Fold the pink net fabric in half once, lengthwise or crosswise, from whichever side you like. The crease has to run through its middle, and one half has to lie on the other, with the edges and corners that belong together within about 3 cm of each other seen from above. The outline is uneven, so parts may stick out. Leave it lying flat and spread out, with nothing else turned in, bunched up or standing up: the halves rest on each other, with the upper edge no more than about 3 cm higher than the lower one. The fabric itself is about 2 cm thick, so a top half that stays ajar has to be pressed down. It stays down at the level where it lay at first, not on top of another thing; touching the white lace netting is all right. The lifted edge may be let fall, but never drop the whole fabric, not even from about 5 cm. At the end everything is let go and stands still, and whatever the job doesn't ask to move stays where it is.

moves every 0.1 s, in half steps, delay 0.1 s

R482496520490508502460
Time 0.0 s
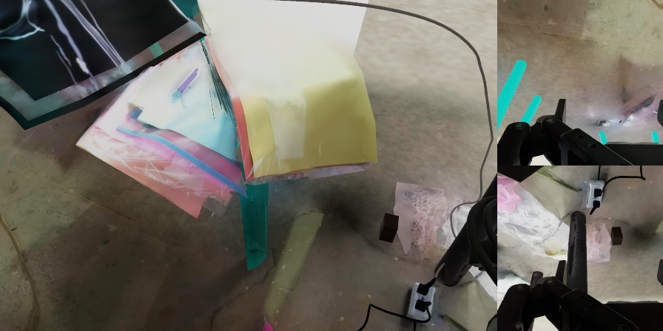C545 R586623323515587547406499533088e553580176 L375621393516587547405500532087e407562249

R465492542479518502460
R453502560475528501460
R451512573472536500470
R464532577478542498480
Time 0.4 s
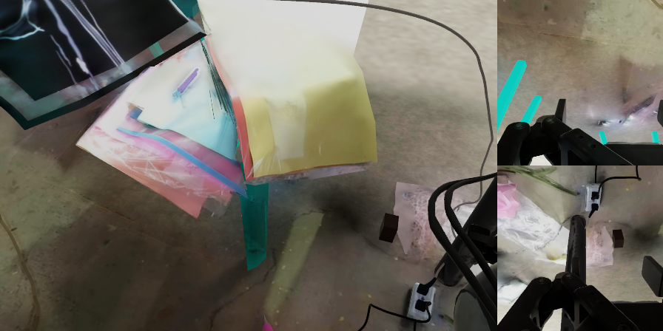C545 R580623329520590539409501542054e552574183 L375621393516587547405500532087e407562249

R474544575484546498490
R484556569493546494500
R491560564501546491500
R497564563509546490500
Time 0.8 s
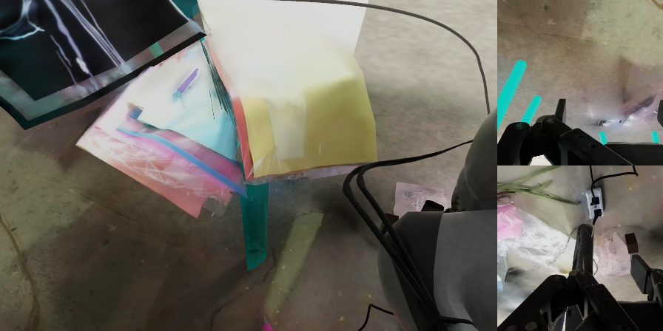C545 R576632338528591529421505561044e546566199 L375621393516587547405500532087e407562249

R501566562513546489500
R507570562517544489500
R510572563520542490500
R510552548517530493500
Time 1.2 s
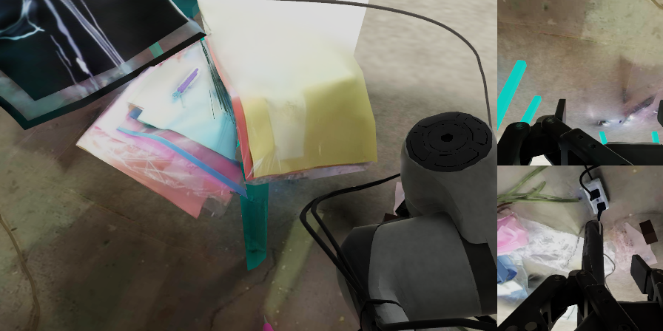C545 R576643346539588528437504578044e541563210 L375621393516587547405500532087e407562249

R514554546517530495500
R517558549519530495500
R516550541517526495500
R518558545518526497500
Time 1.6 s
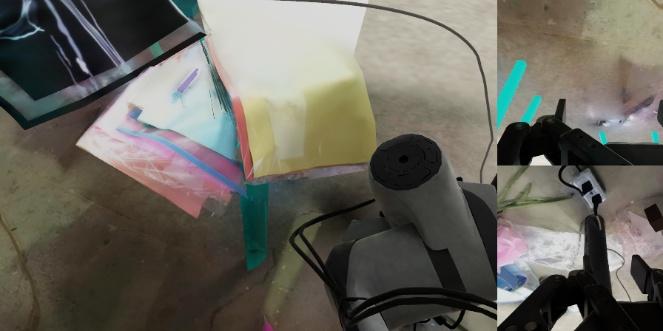C545 R578652352545585528449498586044e538563219 L375621393516587547405500532087e407562249

R519562548521528498500
R518554545519526499500
R521560548520526501500
R521562554522528502500
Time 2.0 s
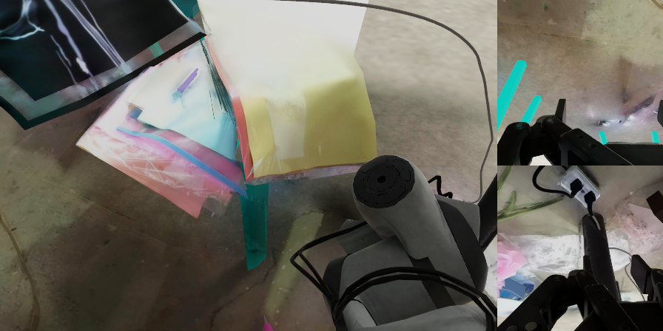C545 R580662358548582530461490591044e535563230 L375621393516587547405500532087e407562249

R521556552520526503500
R523558558521526505500
R524558561523526508500
R524554561521524509500
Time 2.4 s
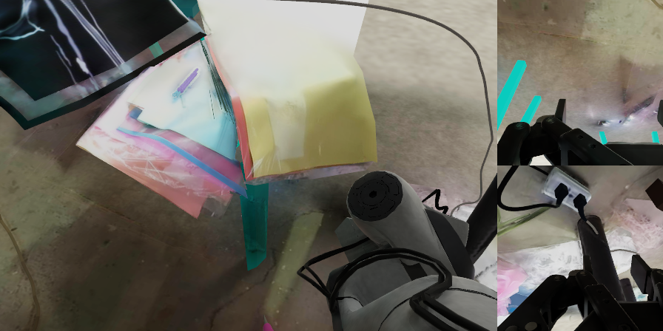C545 R584671364550581531474480594044e532565242 L375621393516587547405500532087e407562249

R528556564520524512500
R529558568519526516500
R527556569519526516500
R530554572517526521500
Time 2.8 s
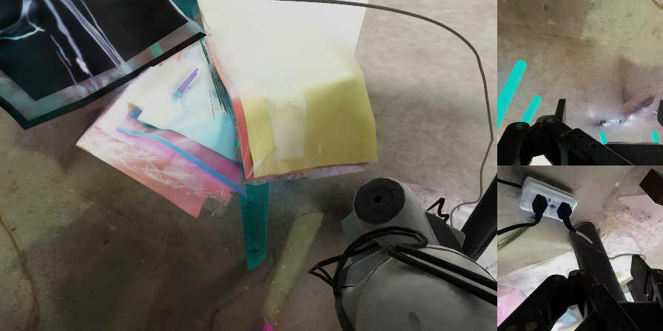C545 R588681371549581532487471595044e532568255 L375621393516587547405500532087e407562249

R530550572517524521500
R530544570514522520500
R520532557511516517500
R516524552508514516500
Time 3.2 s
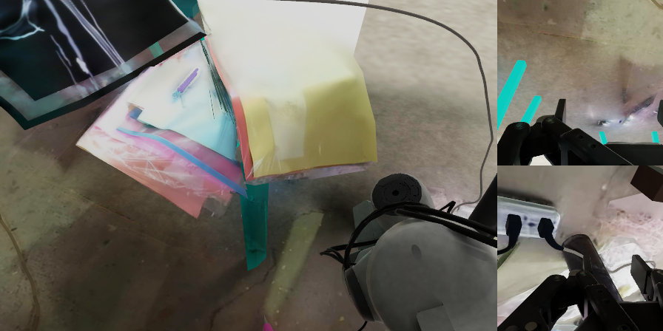C545 R594689379544584531501465594044e536571267 L375621393516587547405500532087e407562249

R510518548508512514500
R507516545508510514500
R508512542505508513500
R506510538504506511500
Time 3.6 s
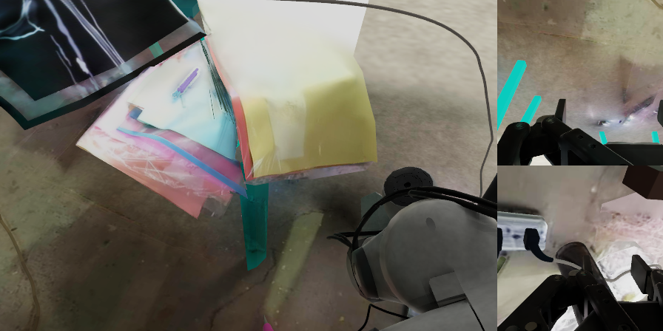C545 R596692383541586530509463593044e540572273 L375621393516587547405500532087e407562249

R505508535504504511500
R504506531504502509500
R505506530504502509500
R505506530504502509500
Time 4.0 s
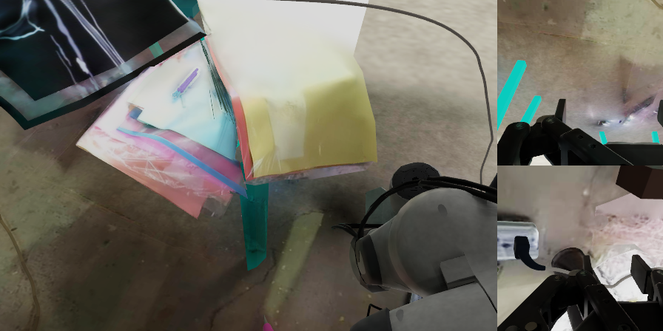C545 R598694386538588530513463592044e543573276 L375621393516587547405500532087e407562249

R502502527503500507500
R500498522
R497496519
R495496515
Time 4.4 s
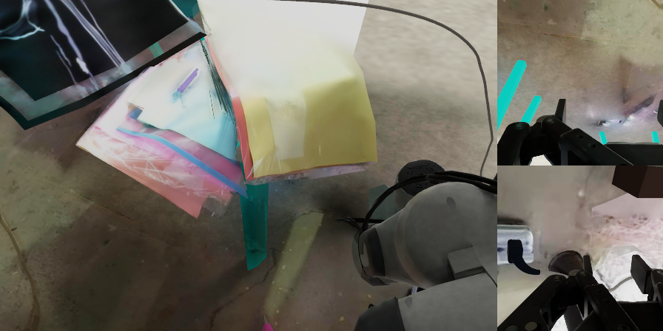C545 R599695387537588530515463591044e545573278 L375621393516587547405500532087e407562249

R495496515
R497496514
R499496513
R499496509
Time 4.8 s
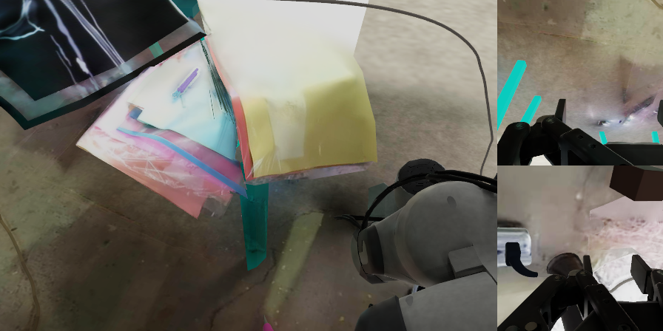C545 R598694388536588531515462591044e545573278 L375621393516587547405500532087e407562249

R500498504
hold
hold
hold
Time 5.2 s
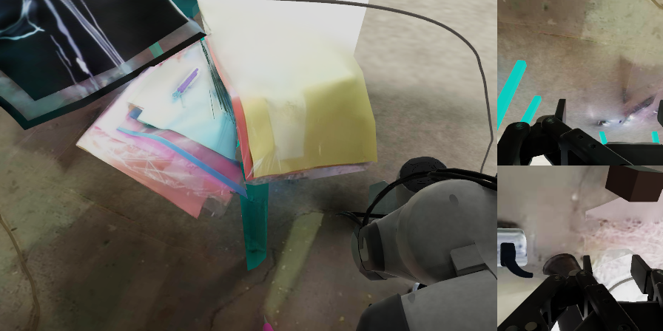C545 R598694389535588531514462591044e546574279 L375621393516587547405500532087e407562249

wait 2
R502528506494500502500
R507558512490500506500
R513580521486500508500
R516564519486502503500
R517564521486502501500
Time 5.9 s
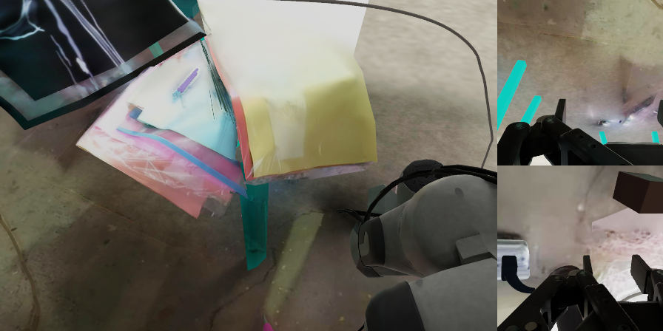C545 R598702390531591528516466593044e548576283 L375621393516587547405500532087e407562249

R510562520484502502500
R505562519484502502500
R507554517486502501500
R508548514487500501500
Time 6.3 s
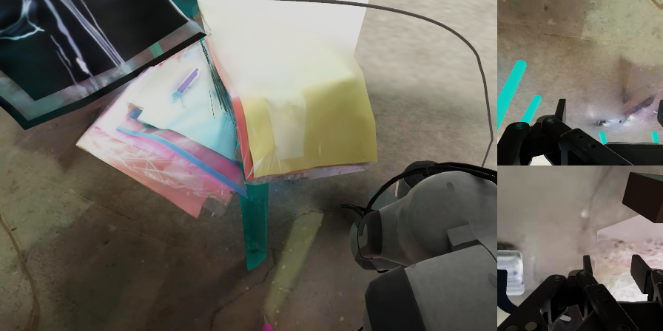C545 R599709393529593524517471594044e550581289 L375621393516587547405500532087e407562249

R507542512489500500500
R506536510490500502500
R506532509490502502500
R505528507492502501500
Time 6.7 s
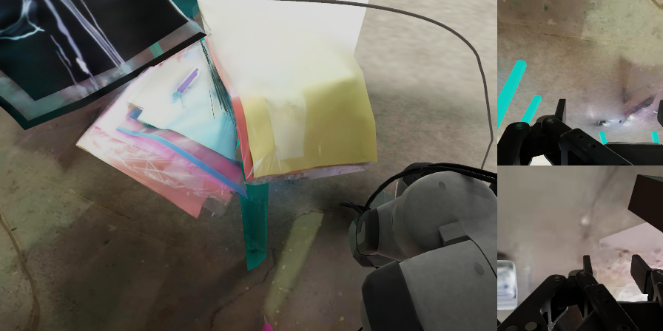C545 R600714394528594522517473595044e551584292 L375621393516587547405500532087e407562249

R501524504491502499500
R501522502493500498500
R500522500493500498500
R500520500493500498500
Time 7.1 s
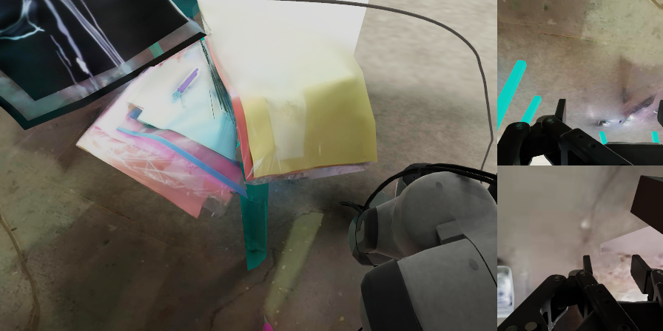C545 R600716394527594521517474595044e551586294 L375621393516587547405500532087e407562249

R503520501
R503516501
R503514501
R503512501
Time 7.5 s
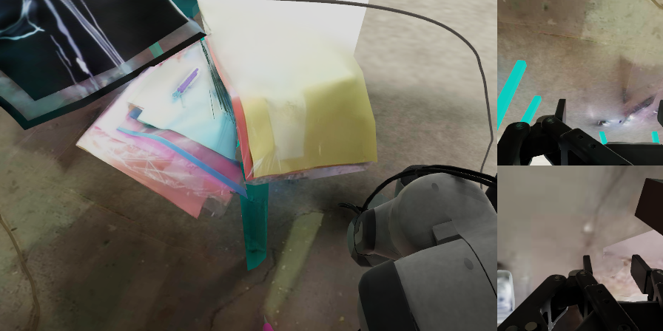C545 R600717394528594520517475595044e551586294 L375621393516587547405500532087e407562249

R503510501
R503510501
R503510501
R502510499
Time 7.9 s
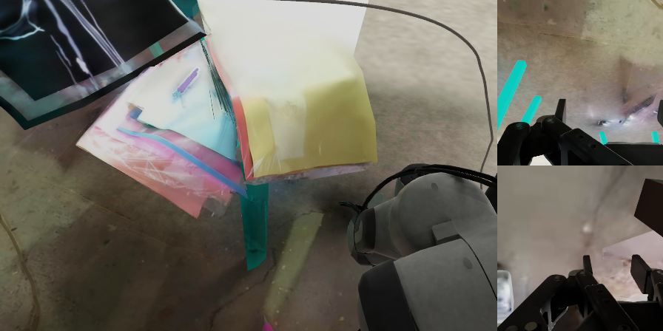C545 R600717395527594519517476596044e551587295 L375621393516587547405500532087e407562249

R504510499
R503510497
R503510497
R503510497
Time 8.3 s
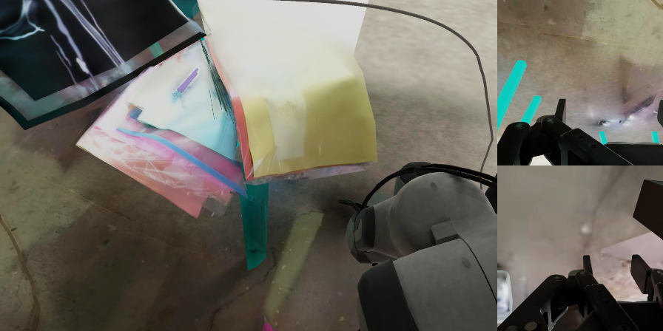C545 R600717395527594519517476596044e551587295 L375621393516587547405500532087e407562249

R503510497
R503510497
R503500497
R503490497
R503490497
R503490497
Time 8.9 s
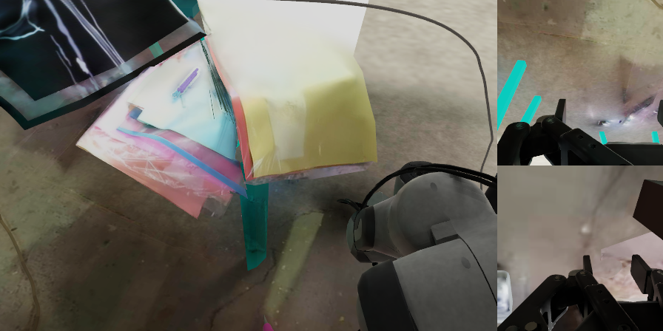C545 R600717395527594518517477596044e551587295 L375621393516587547405500532087e407562249

R503490497
R503490497
R503490497
R501490497
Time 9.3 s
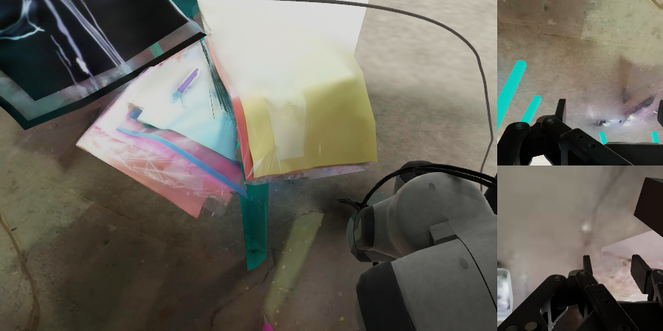C545 R600717395528594518517477596044e551587295 L375621393516587547405500532087e407562249

R499494498
R499496496
R499498496
R499498496
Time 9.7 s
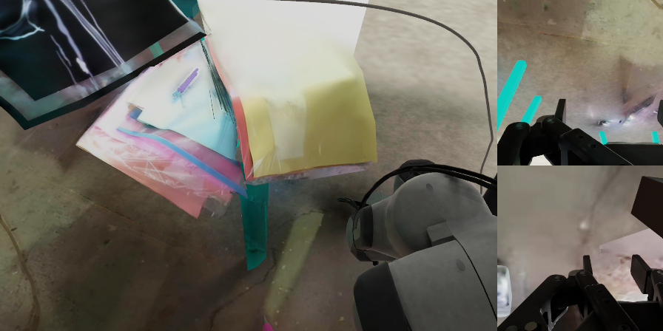C545 R601716395528594518517477596044e550587294 L375621393516587547405500532087e407562249

R499498496
R499498496
R499498496
R499498496
R499498496
hold
hold
R497496499
R497496499
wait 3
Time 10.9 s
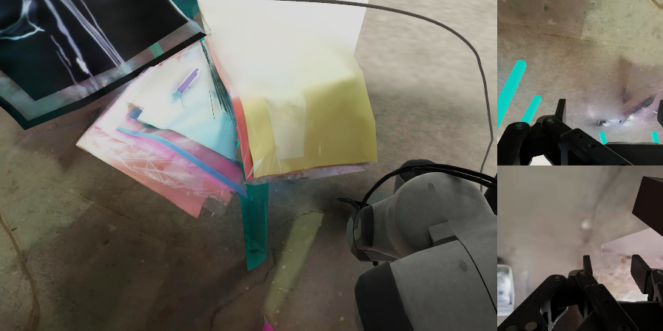C545 R600716394528594518517477596044e550586294 L375621393516587547405500532087e407562249

hold
hold
R501500502500500500460
R501500502500500500460
R501500502500500500460
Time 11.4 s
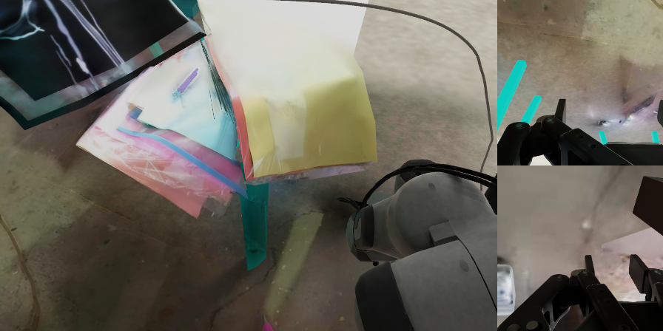C545 R600716394528594518517477596030e550586294 L375621393516587547405500532087e407562249

R501500502500500500470
R501500502500500500480
R501500502500500500490
R501500502500500500492
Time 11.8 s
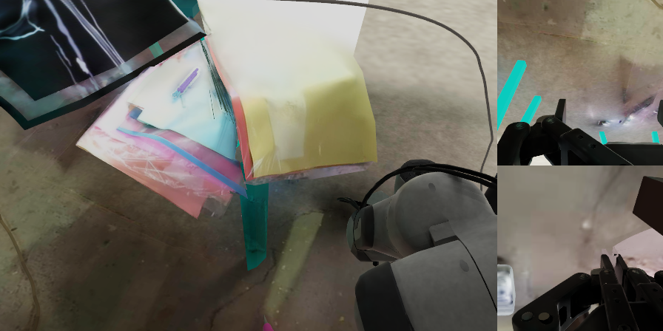C545 R600716394528594518517477596008e550586294 L375621393516587547405500532087e407562249

R501500502500500500492
R501500502500500500492
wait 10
R502480506506504500492
R504458511510506498492
R505440517516512496492
R502432521522514496492
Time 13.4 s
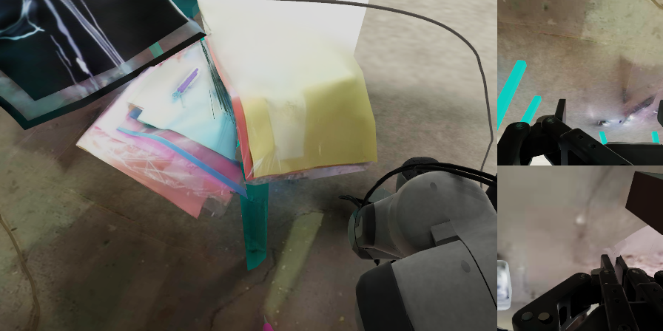C545 R602711396529594520519474595008e550585293 L375621393516587547405500532087e407562249

R501434525526518496492
R502440527533520498492
R504462516525516499492
R503482503516510498492
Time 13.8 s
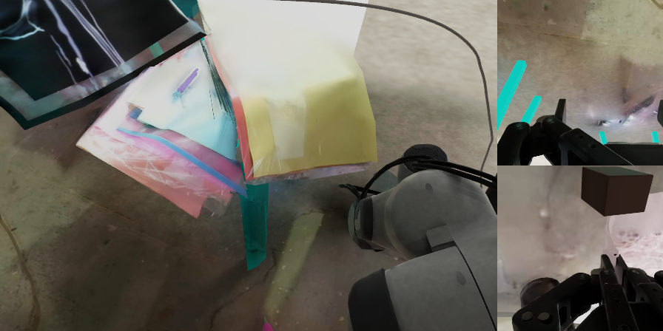C545 R602701401532590529526463589008e547583290 L375621393516587547405500532087e407562249

R500494496510506498492
R500498494507504497492
R500500494507502497492
R500500496506502498492
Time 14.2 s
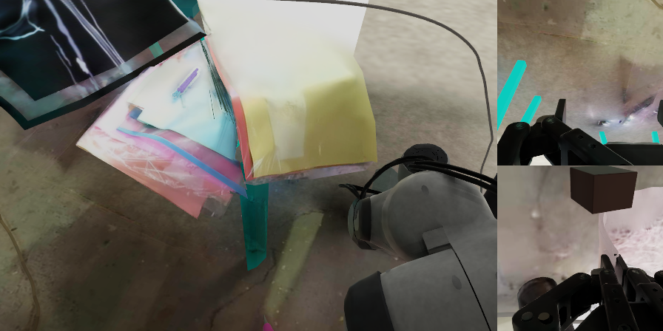C545 R602701401533590530528461588008e546583289 L375621393516587547405500532087e407562249

R500502496
hold
hold
hold
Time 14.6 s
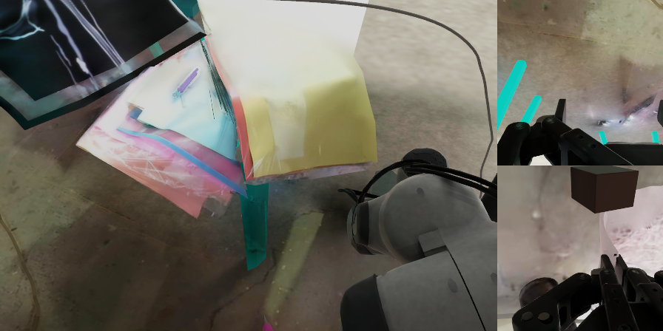C545 R602701401534589531528459587008e545583289 L375621393516587547405500532087e407562249

hold
hold
R507478517506500500492
R511456532512500497492
R516438545518502497492
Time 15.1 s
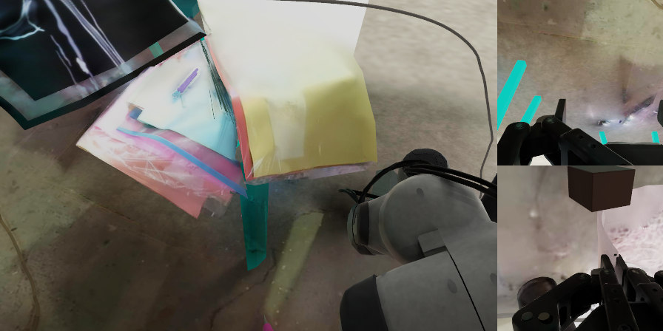C545 R603699402535588533528456585008e545583289 L375621393516587547405500532087e407562249

R514426552520502496492
R511426560525502497492
R510430565526504496492
R514448574526504496492
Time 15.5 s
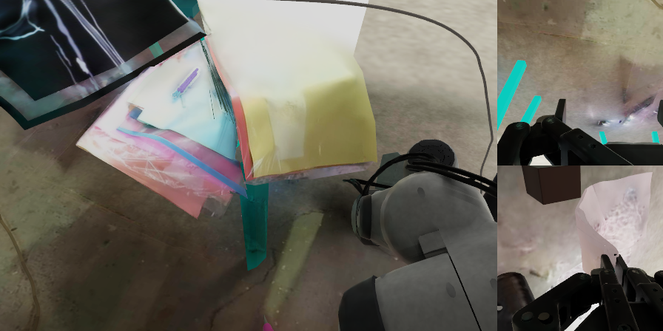C545 R606688410537582544528445579008e545583288 L375621393516587547405500532087e407562249

R517464581528504495492
R523488592524504495492
R526510599520504496492
R528534603509506496492
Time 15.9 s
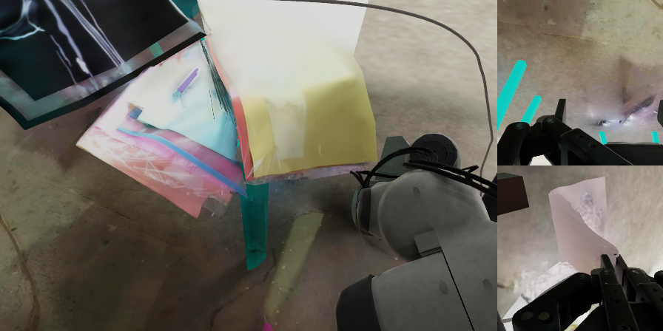C545 R608681419539575553529435571008e545586291 L375621393516587547405500532087e407562249

R528548603502506495492
R525558597498506494492
R519562587494506496492
R517558575493506498492
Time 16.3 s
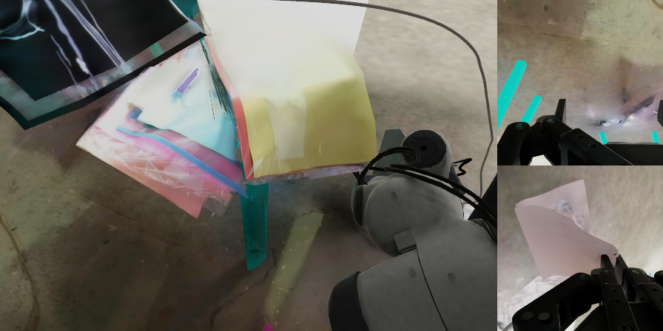C545 R612686430543573553529433568008e545596298 L375621393516587547405500532087e407562249

R511544556494504500492
R511536549494504500492
R510530541492504501492
R511526539492504501492
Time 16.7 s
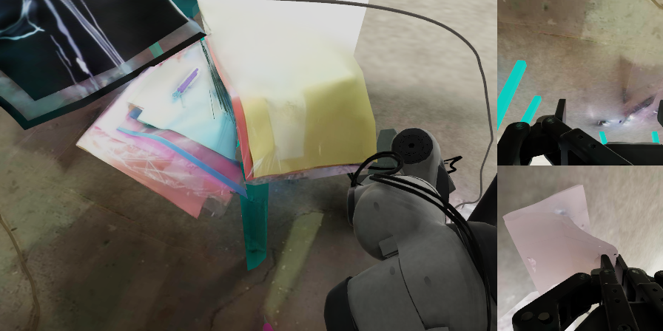C545 R613691436545573551529434569008e546604303 L375621393516587547405500532087e407562249

R511522534494504500492
R512522532494504500492
R514522529494504500492
R513524527494504500492
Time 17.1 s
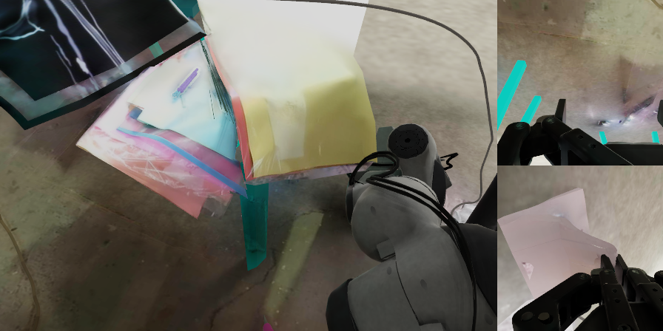C545 R613693439545574550530435570008e547608305 L375621393516587547405500532087e407562249

R512524525494504500492
R512524519494504500492
R510522515494502500492
R511520511494502500492
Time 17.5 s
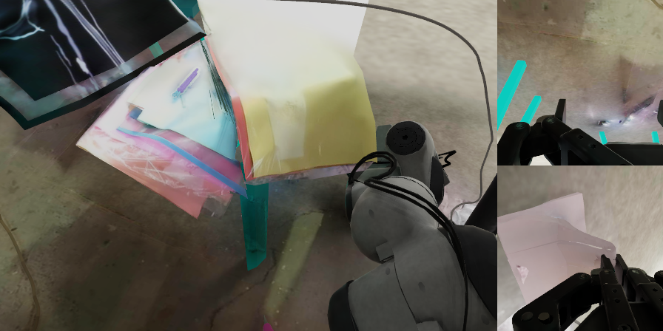C545 R613694441546574550530435570008e548610306 L375621393516587547405500532087e407562249

R509518507494502500492
R509518507494504500492
R509518505494504500492
R509518505
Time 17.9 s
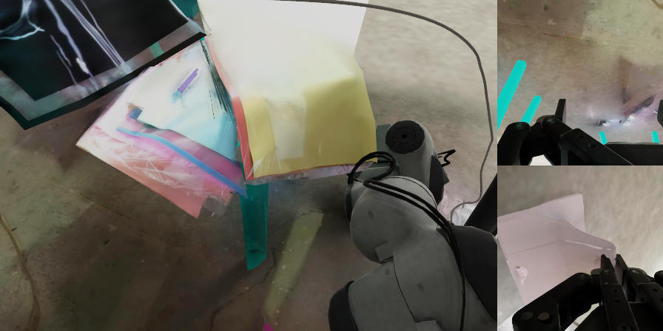C545 R614694442546574548530436570008e548612307 L375621393516587547405500532087e407562249

R508514503
R506512500
R506508498
R505506496
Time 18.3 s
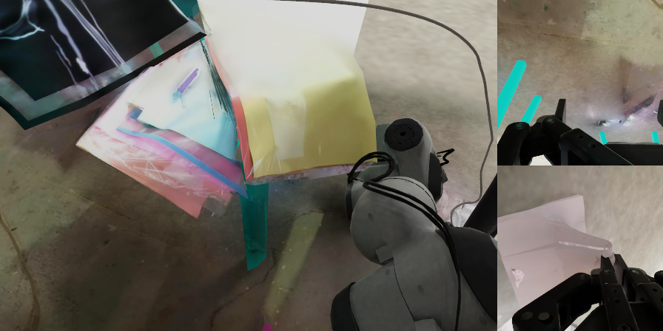C545 R614696443546575548531436571008e549613307 L375621393516587547405500532087e407562249

R504504494
R502502495
R502502495
R502502495
R502502495
R500502496
R500502496
R500502496
R500502496
R500502496
R500502496
R500502496
R500502496
R501500497504498499524
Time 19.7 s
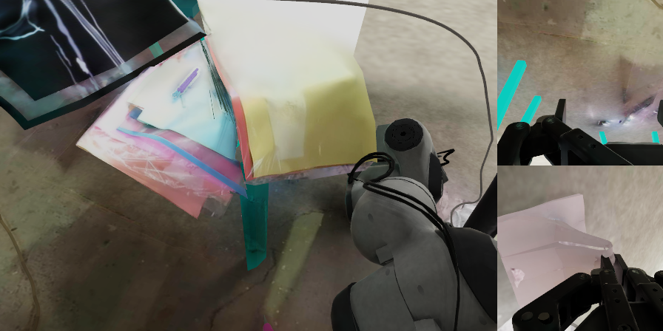C545 R615696443547575547531436571008e549614307 L375621393516587547405500532087e407562249

R499500498506498498524
R498482494509498496523
R493460494514496497513
R480442471516496498500
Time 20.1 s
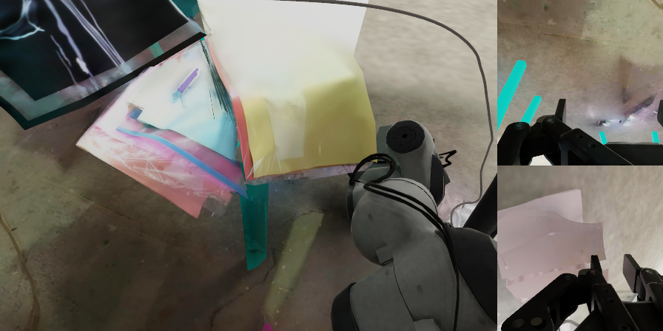C545 R617695442548573548529435570032e548613307 L375621393516587547405500532087e407562249

R469430448515496500500
R461432438514496503500
R459436441512494504500
R465444449510494505500
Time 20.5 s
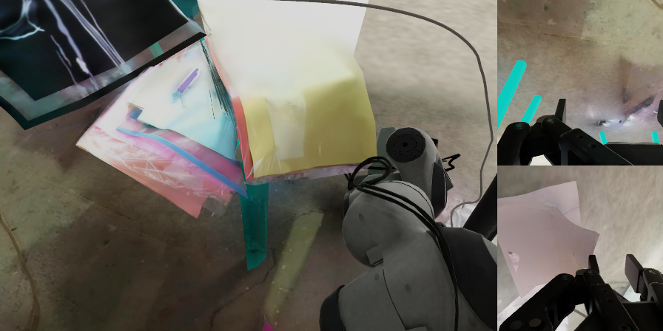C545 R615691436549570551529431566032e544608304 L375621393516587547405500532087e407562249

R471448460510492503500
R478450470510492503500
R478452476509492501500
R477454481509492501500
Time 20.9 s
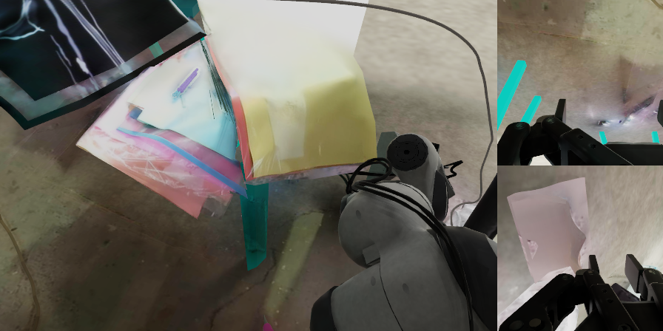C545 R613689431549570552529431566032e541603300 L375621393516587547405500532087e407562249

R476454484509492501500
R476454484511492500500
R479456489509492501500
R480458493509492501500
